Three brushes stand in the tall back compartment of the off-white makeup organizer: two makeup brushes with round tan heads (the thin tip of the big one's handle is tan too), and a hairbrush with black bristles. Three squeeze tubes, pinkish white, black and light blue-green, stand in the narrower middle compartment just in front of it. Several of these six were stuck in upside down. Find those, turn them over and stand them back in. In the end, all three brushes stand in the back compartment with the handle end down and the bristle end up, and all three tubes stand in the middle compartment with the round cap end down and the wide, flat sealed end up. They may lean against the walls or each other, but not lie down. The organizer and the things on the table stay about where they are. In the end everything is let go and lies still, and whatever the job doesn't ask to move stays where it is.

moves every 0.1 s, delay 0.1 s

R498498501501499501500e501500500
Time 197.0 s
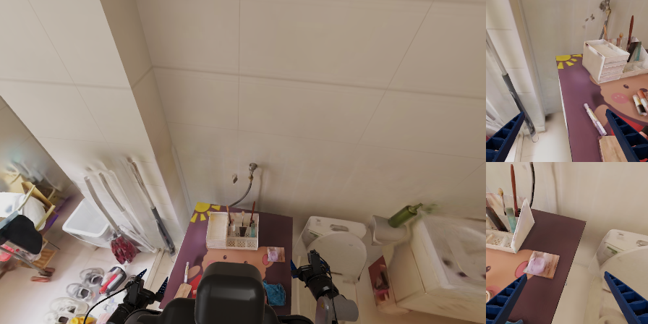C546 R576766351485558580598498519101e571752238 L415769335529529591595498470101e424732215

R492494505502498502500e504498501
R485488511505496504500e510496502
R474482515507493507500e514494503
R467478516508492510500e518492505
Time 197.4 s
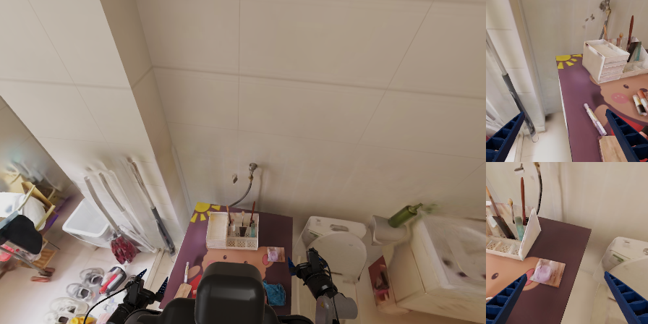C546 R571762354479552583597502523101e573751239 L415769335529529591595498470101e424732215

R462474516508491512500e521490506
R459471514508490515500e524488508
R458469512507490517500e525486509
R459470509505491519500e527484510
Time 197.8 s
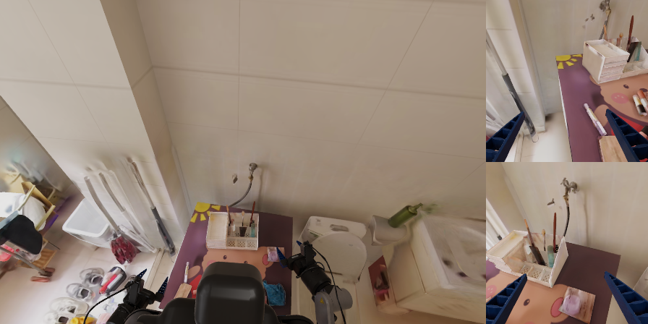C546 R554748362457532584590519539101e583745241 L415769335529529591595498470101e424732215

R462470507503492521500e527481511
R468474505500494522500e527479512
R476478506497496523500e526477512
R484483507494499523500e525476513
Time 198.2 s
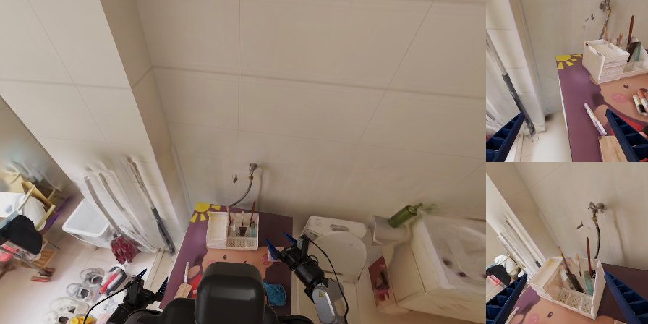C546 R540735365443512581576546547101e594737245 L415769335529529591595498470101e424732215

R493489510492502522500e524475513
R500496511491504520500e522474513
R508504513489506518500e519474513
R515510515488508516500e517474513
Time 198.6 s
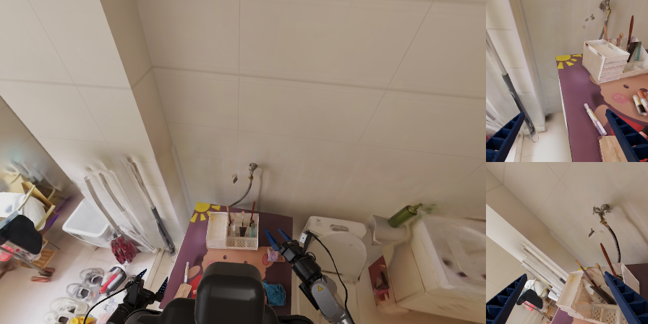C546 R540732370444504583561570538101e602728249 L415769335529529591595498470101e424732215

R521515516488510513500e515475513
R524519514488511511500e513476512
R525519512489511509500e512476511
R524519510491510506500e509479510
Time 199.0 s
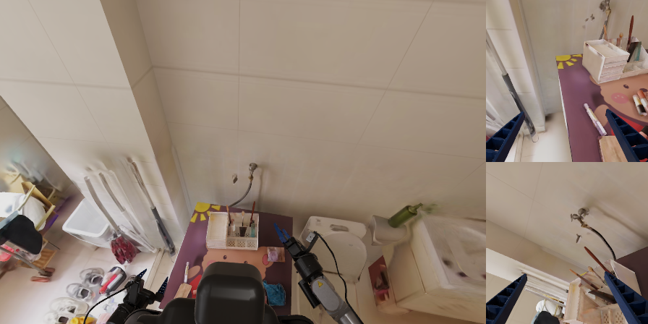C546 R549737375457507590548586517101e608719253 L415769335529529591595498470101e424732215

R522517507492509504500e506484508
R517513504494507502500e504489505
R510508502497504501500e502494503
R503505501e501497502
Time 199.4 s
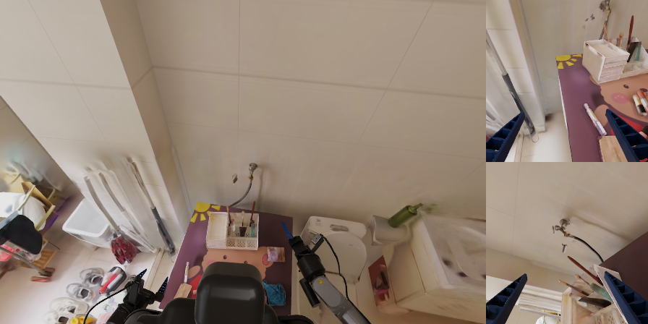C546 R557743378467513593544590503101e611713256 L415769335529529591595498470101e424732215

R501502500
hold
hold
hold
R496501504499498496460 L503494506502500498460
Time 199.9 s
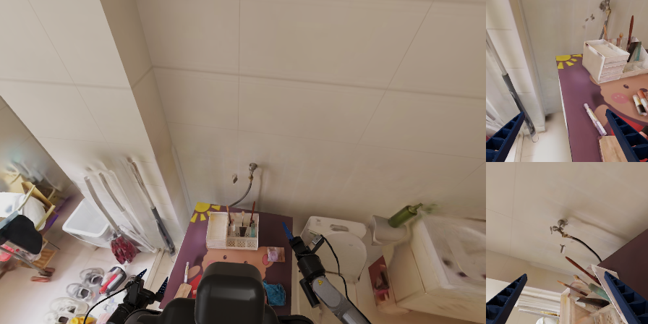C546 R558744378467514594544590502101e612711259 L415769335529529591595498470101e423732215

R492502507499497492460 L505488512504500496460
R483503515499493484460 L512474525508501490460e482505508
R476506521499490478461 L517464535511501486466e476510513
R473503526500488474473 L522460539511502483479
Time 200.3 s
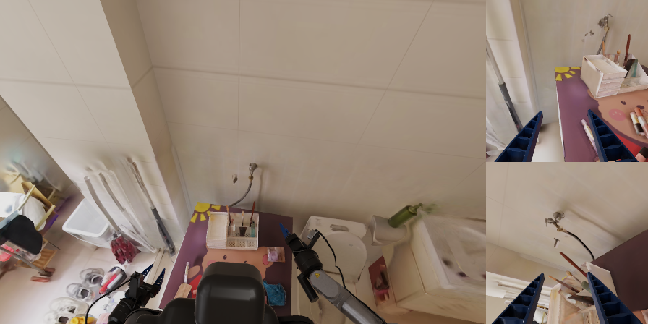C546 R552747383464525590561579503041e613703270 L419760343532516593594488469043e419735219

R471501527499487474489 L523457540511502481492
R470499527500488474500 L525457539508503478500
R479496520501491482500 L517474523504503486500e480507516
R476497521500490482500 L518475522503503487500
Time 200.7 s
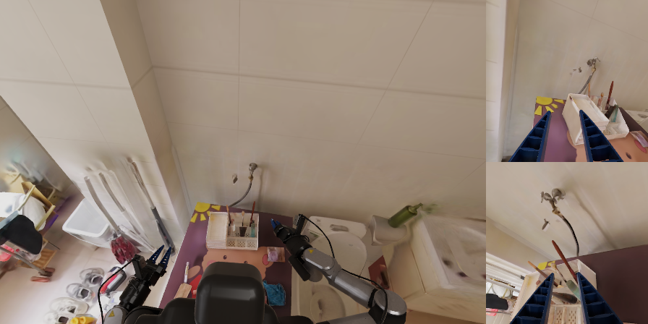C546 R543749392461540583582556511030e610693289 L428745357537498593587466465036e410741228

R473503524499489476500 L524474530499503478500
R468499528500487474500 L534471534497506475500
R471497525500489478500 L536485530492506478500
R477497522500491482500 L537496526487506480500
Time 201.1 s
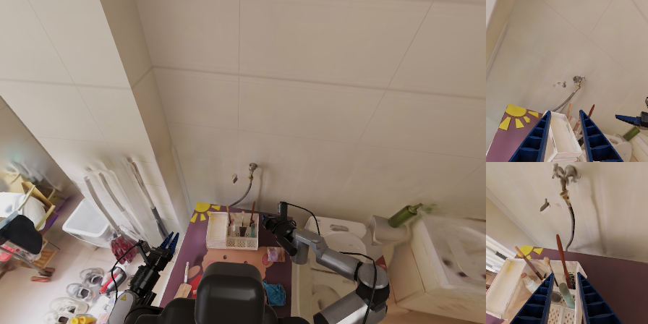C546 R534752401465556575594527524030e602687304 L438736369538492592569436466036e394738243

R486499513500495489500 L537511518481507484500
R493497507501498495500 L536521512478507488500
R498500502 L537527509478504490500
L540527508480502491500
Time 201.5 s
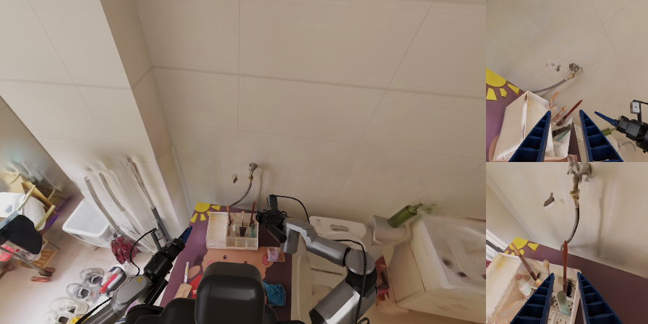C546 R530752404467560573594517528030e597683311 L451742375543510590554417483036e376726264

L549520512484500488500
L556511517488498484500
L562507520490497482500
L562506522491496482500
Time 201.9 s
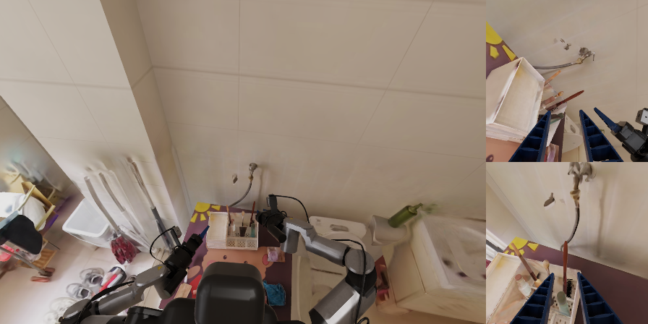C546 R530752404468560573594517528030e597683311 L473751381544523587534406507036e385736287

L563505522492495482500
L562506521491495482500
L551505516492496484500
L539504513494497488500
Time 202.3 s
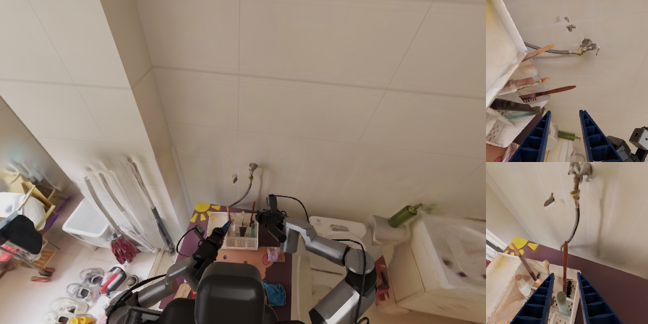C546 R530752404468560573594517528030e596683311 L495754388543524587512403520036e404751296

L520502508497498494500
L507500502
hold
hold
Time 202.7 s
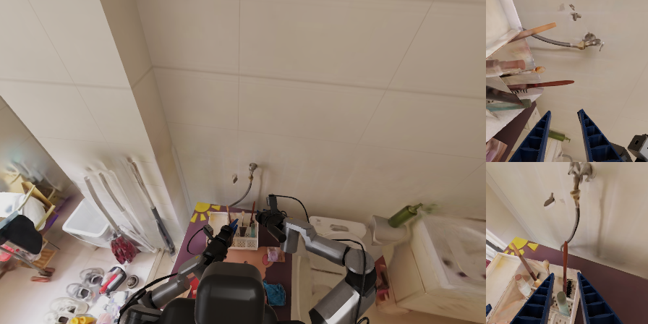C546 R530752404468560573594517528030e596684312 L502754390543524587504403524036e414755298

hold
R496508506
R492515513499501501500
R488524519
R485528524499501502500
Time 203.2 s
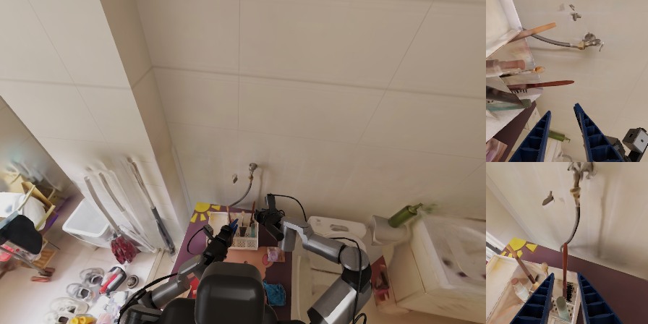C546 R528756408468560573595517528030e593686315 L502754390543524587504403524036e414755298

R487525522
R490519518
R494513513
R495511509
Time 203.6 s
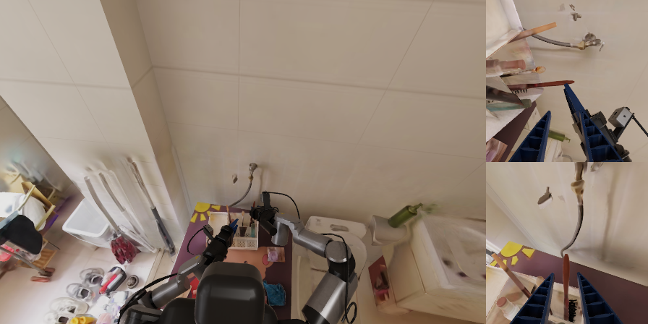C546 R524764417467560573594519527030e587693321 L502754390543524587504403525036e414755298

R498507505500500500470
R499504501500500500470
R500502500500500501484
R500501500500500501491
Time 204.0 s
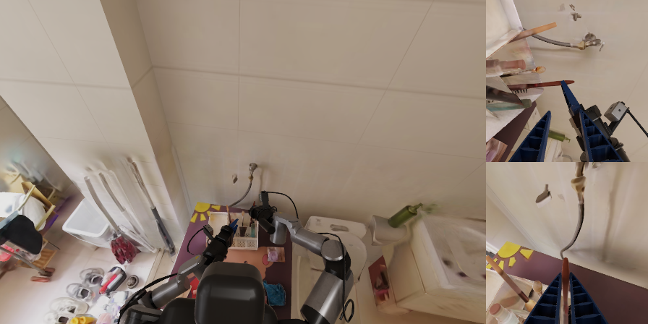C546 R523766419467560573594518527009e584694323 L502755390543524587504403525036e414755298

R500501500499501500491
R500501499499501500491
hold
hold
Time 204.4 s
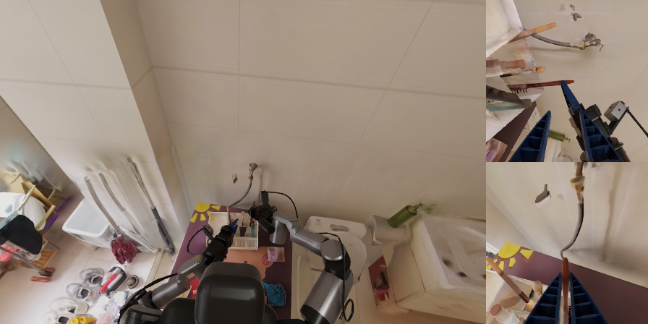C546 R523766419468560573595519526009e584694323 L502755390543524587504403525036e414755298

hold
R500496501
R500491502
R503474507500501502491 L501500500
R506460511500502504492
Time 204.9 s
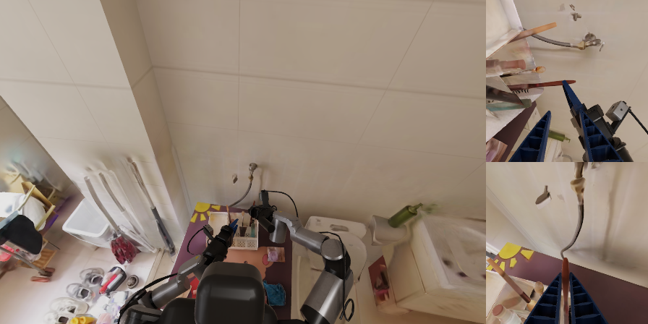C546 R523764419467561573595520526009e584692323 L502755390543524587504403525036e414755298

R519449515500506511492 L501500500
R532446516499510518492 L501500500
R542450513498514522492 L502500499
R542453508497515524492 L502501499
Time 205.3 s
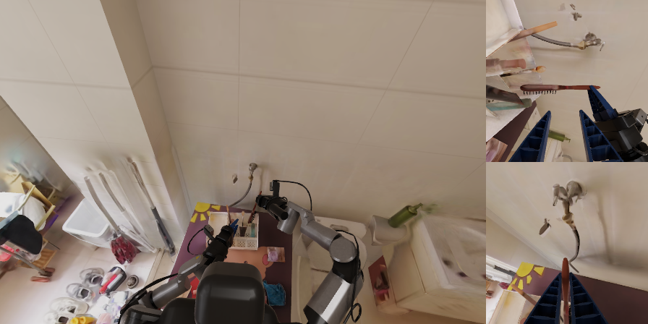C546 R533743424463554576589543513009e590683317 L503755390543524587504403525036e415755298

R532472498496515525492
R521487491497514524492e528522477 L501500500
R507509481496514525492 L502500499
R502522476495515525492 L502500499
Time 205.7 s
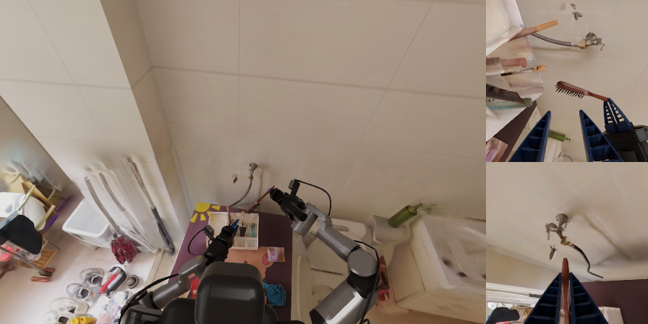C546 R542735422463543582569572494009e599688308 L503755389543524587504403525036e415756298

R494530471495515527492
R492533469495514527492 L501500500
R485535467494514526492 L502500500
R482536466494514526492 L502501499
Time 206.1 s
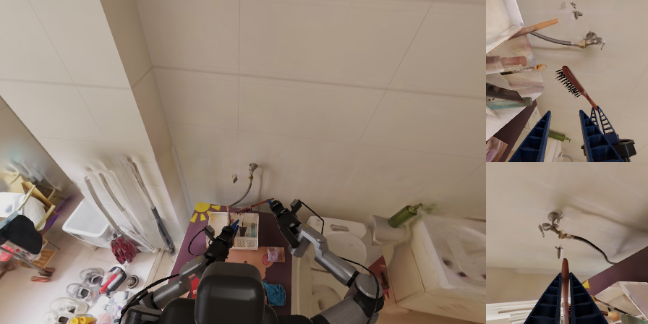C546 R538746411467533588534592479009e602714297 L504755389543524587504403525036e416756298

R476533466495513525492
R476533468495513524492
R481523477496509518492
R488516484497506511492
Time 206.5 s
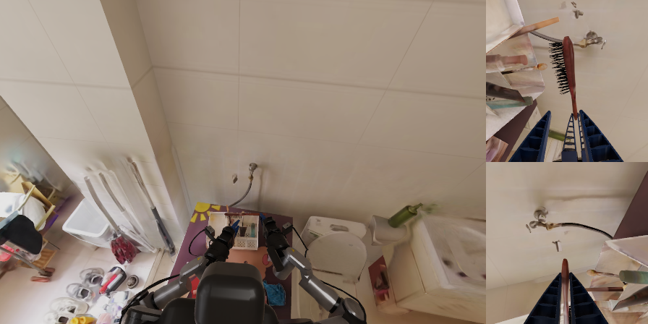C546 R529756400472527592503596472009e595736288 L504756389543524587504403525036e416756298

R496505494499503504492
R498502497
hold
hold
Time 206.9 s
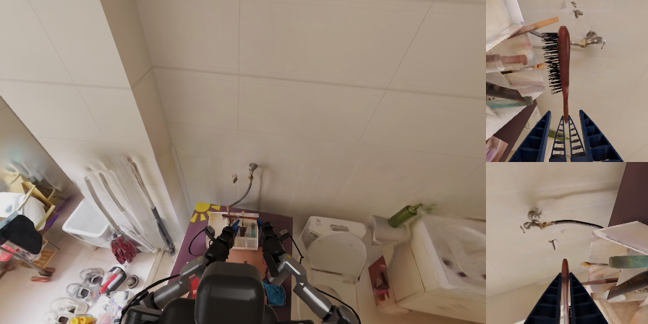C546 R527759397474527593495596471009e591742284 L504755389543524587504403525036e417756298

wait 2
L502501506501500501491
L504503512501500501491
L506503519501499500495
L507504523
L507503521
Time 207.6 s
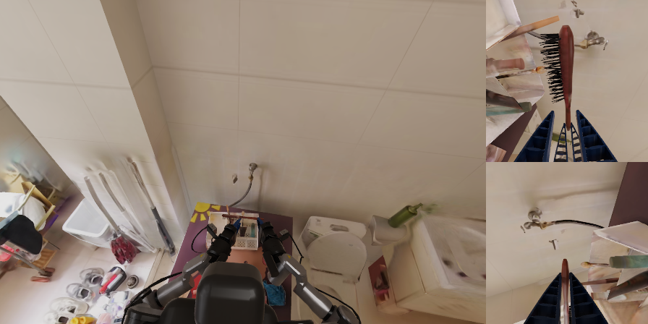C546 R527759397474527593495596471009e591742284 L507758395543524587505403524027e420756300

L506502517
L504500510500500500473
L501498504500500500473
L500498502500500500486
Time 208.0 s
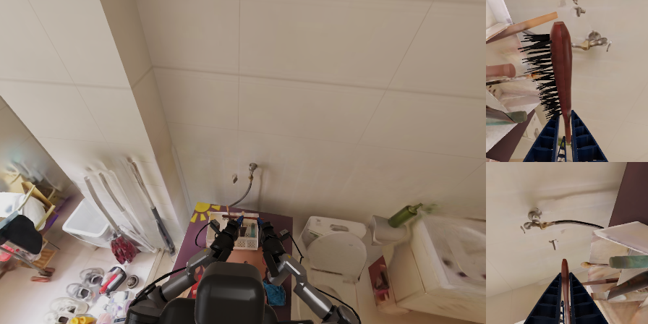C546 R527759398474527593495596471009e591742284 L509759399543524587505403524011e423755303

L499499502500499500489
L499499501501499500489
L499499501500500500489e497497503
Le496497505
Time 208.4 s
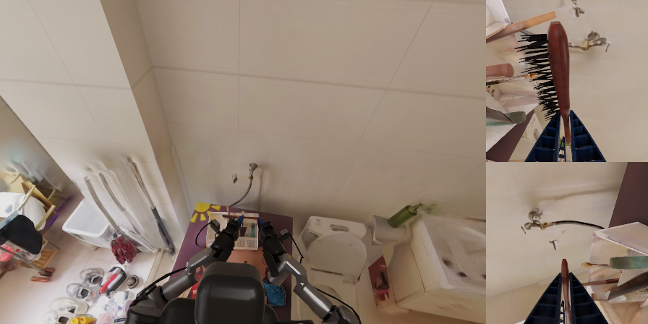C546 R527759398474527593495596471009e591742284 L509759399542523587504403524011e423755303

hold
hold
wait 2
R499500500500500501518
R499500500500500501518
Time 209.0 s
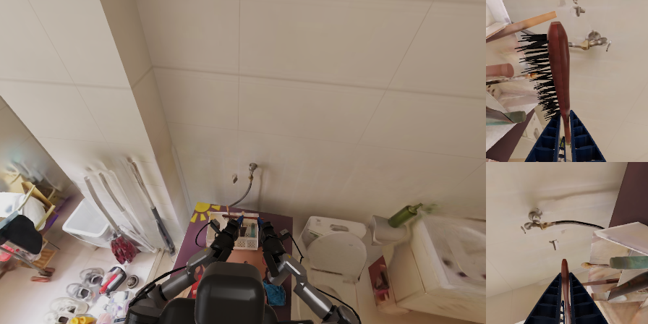C546 R527759398473527593495596471012e591742284 L509759400543524587505403524011e422755304

R500501500500500500514
R502501501
R502501501
R503501501
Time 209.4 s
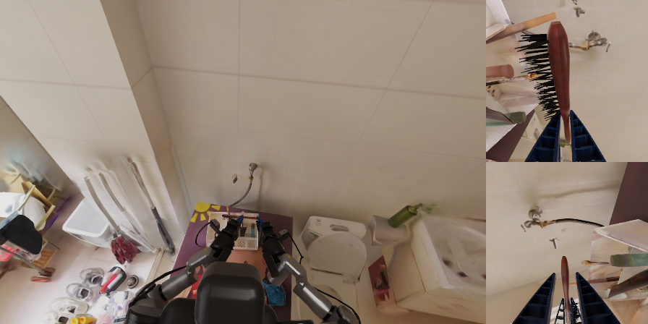C546 R526759397473526593495596471026e592742283 L509758400542524587505403524011e422754304

R503501501
R505499495
R507497489
R520495484 L500499501501500501490
R532495481 L499498502501501502490
R544498487 L498494506501504509490
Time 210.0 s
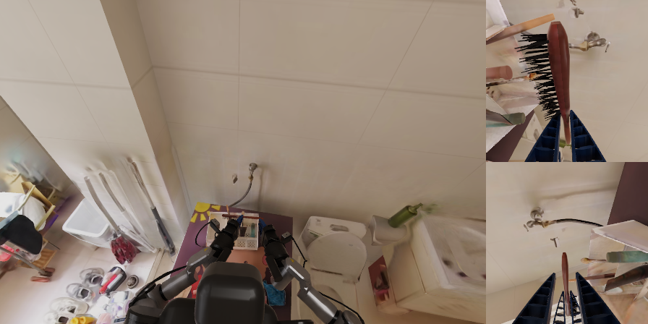C546 R532757391472526593495596471026e596738277 L508758400542524587506403523011e421752307

R550500493 L497490511502507516490
R539501498 L499482516505510522490
R524502500 L499481519505512525490
R510501501 L501480520505512526490
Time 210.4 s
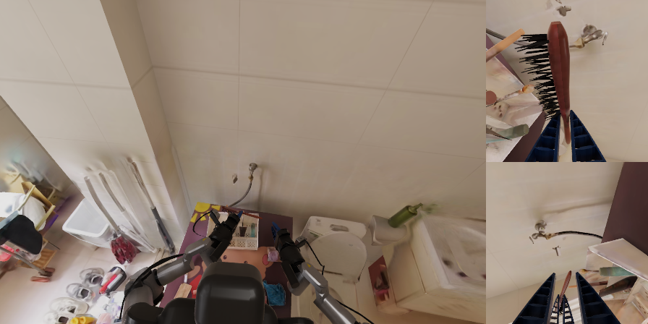C546 R544756388473526592495596471026e603731270 L508754405546531584532407517011e417743317

R507500502 L502481520505511527490
R504500501 L507483517505512527490
R504500501 L508484517505512527490
R503500501 L511486516505511526490
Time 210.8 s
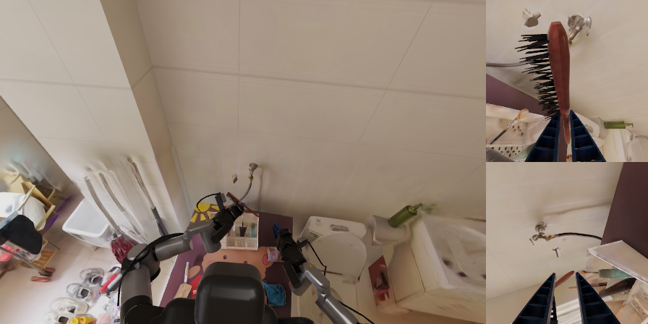C546 R546757388473527592495596471026e603731269 L510747413545544578571429499011e417721333

R503500502 L512488515505511526490
R503500502 L515492512504512527490
R503499502 L517494511504512527490
R502499501 L521506505505512526490e536484509
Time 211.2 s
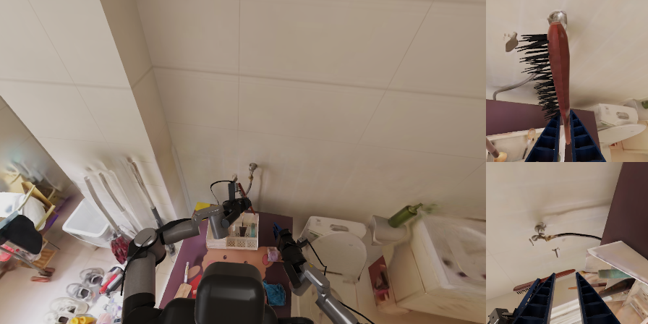C546 R546757388473527592495596471026e603731269 L514744418540553575589458482011e425708339

R502499501 L523517500505511526490e539494505
R502499502 L522534493502509521490
R502499502 L519541491502508517490
R502499501 L510540491501505511490
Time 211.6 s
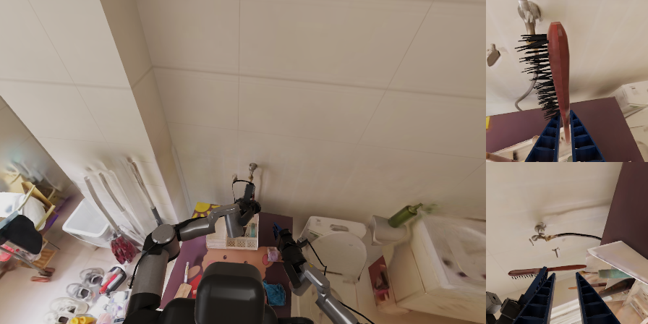C546 R546757388473527592495596471026e603731269 L523753417532560573594490467011e439704341

R503499501 L505533492500502504490
R503500501 L499521496
R502500501 L499512497
R502499501 L501504499
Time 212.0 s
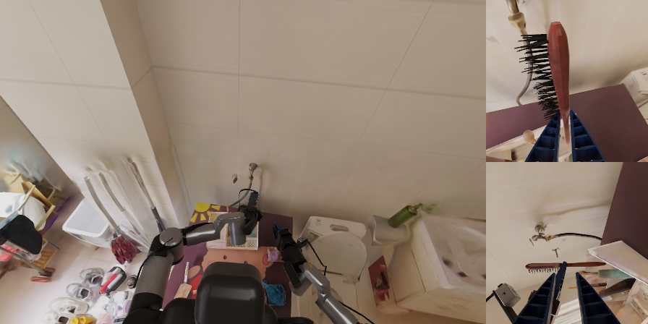C546 R546757388473527592495596471026e603731269 L524763415531561573593497464011e443709340

R502499501 L501503499
R502499501 L500503499
R503499502 L500503499
R503499502 L500503499
R502499501 L500503499
R502499501 L500503498
R502500501 L500503498
R502500501 L500502499
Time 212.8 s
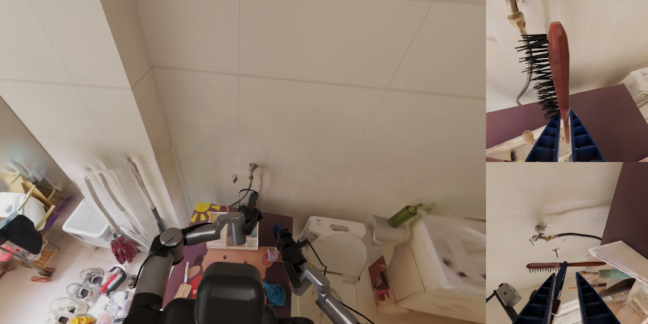C546 R546757388473527592495596471026e603731269 L525763415531561573593496464011e443709339

R502499501
R502500501
R502500501
R502500501
R502500501 L500508498
R502500501 L500515497
L500524495500500501490
L500529494
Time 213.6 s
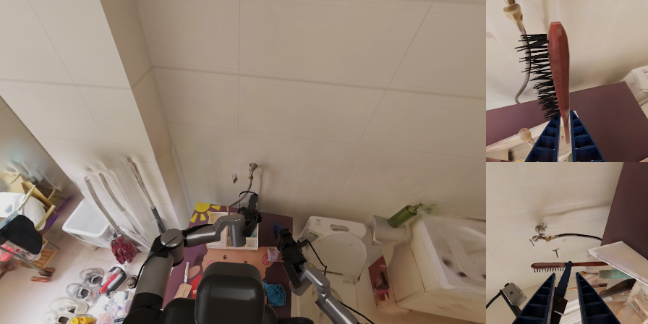C546 R546757388473527593495596471026e603731269 L525767414531561573593497464011e443711339

L500527493
L500523495
L500516497
L500513497
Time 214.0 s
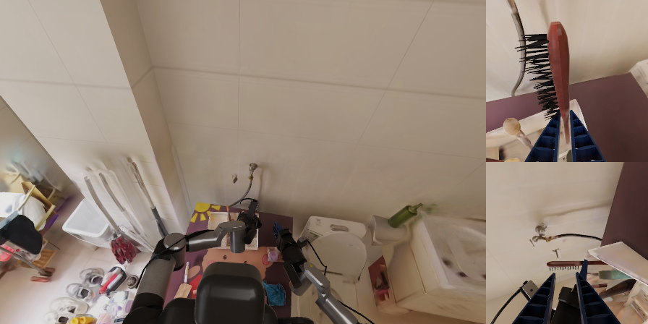C546 R547757388473527593495596471026e603731269 L525777412530561573593497464011e444716337

L500507498
L500505499
L500502500500500500515
L500501500500500500516
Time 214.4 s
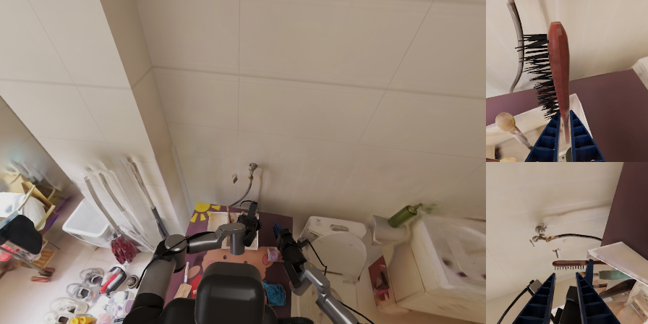C546 R547757388473527593495596471026e603731269 L524780412530561573593497464012e445718337

L500500500500500500513
hold
hold
hold
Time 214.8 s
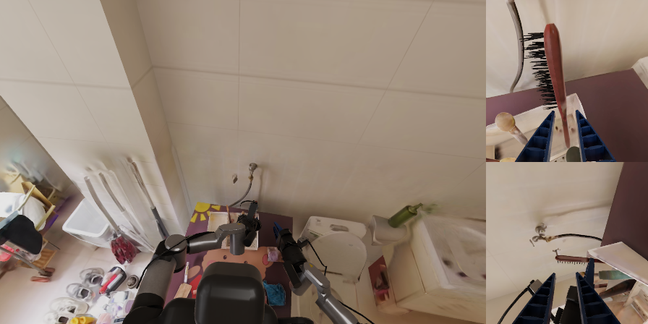C546 R547757388473527593495596471026e603731269 L524780412530561573593497464026e444718337

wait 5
L499498497
L499496495
L493490490
L488485485500499499500
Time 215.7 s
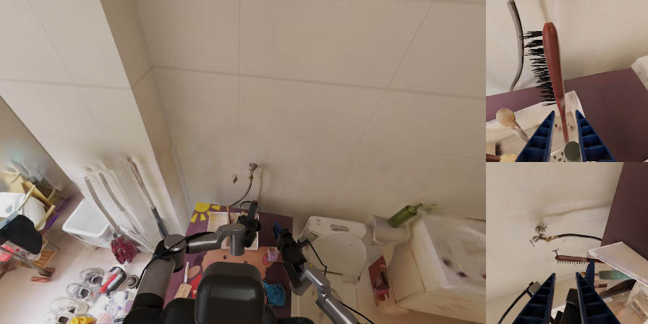C546 R547757388473527593495596471026e603731269 L523778409530561573593498463026e441717337

L474481489500496496500
L462481494499493494500
L447482504498490493500
L442483508498489491500
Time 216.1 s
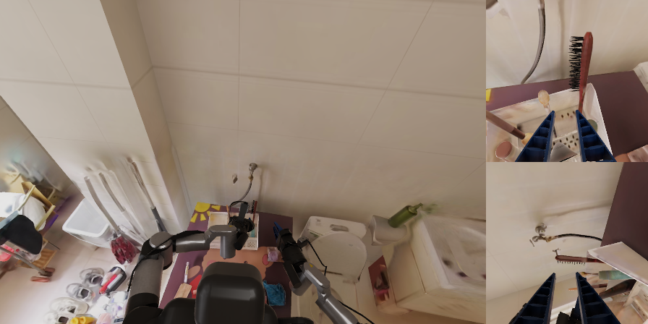C546 R547757388473527593495596471026e603731269 L509771407528561574595490472026e427715337

L442485510498488491500e455501487
L447487508498489492500e461502485
L465490505498493495500
L479494504499496497500
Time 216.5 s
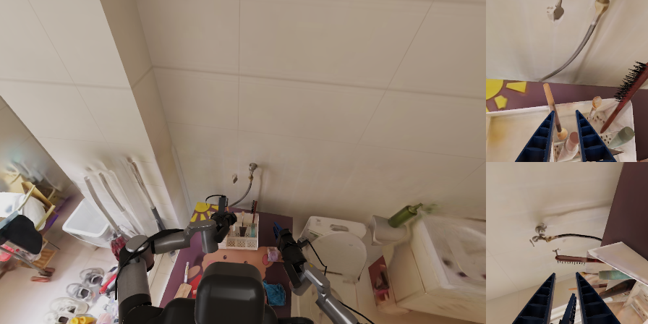C546 R547757388473527593495596471026e603731269 L490766411524560576597480486026e413715334

L493496501
L496499500
hold
hold
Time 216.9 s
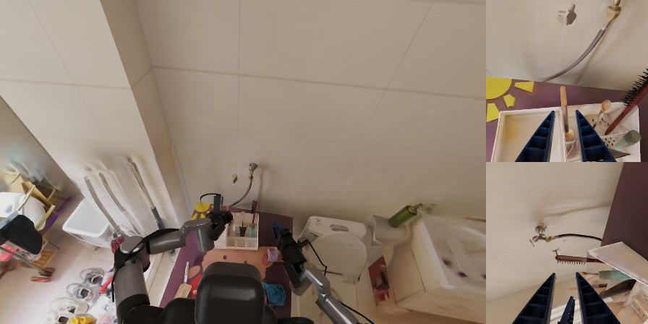C546 R547757388473527593495596471026e603731269 L487765411523560576597478488026e410714333

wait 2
L501503505
L501507510499499500500
L502512514498498500500
L504514517
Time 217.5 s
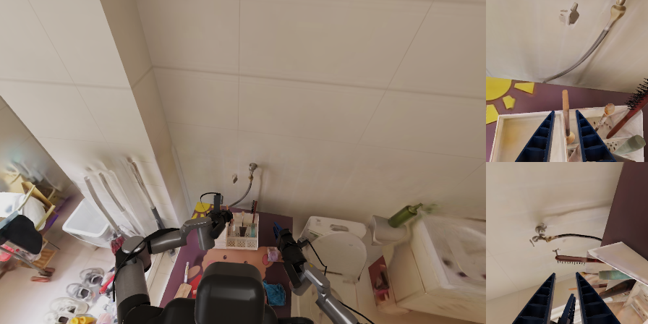C546 R547757388473527593495596471026e603731269 L487768415522561576597477490026e412715334

L505512514
L503509511
L503503506500500500474
L501501502500500500474
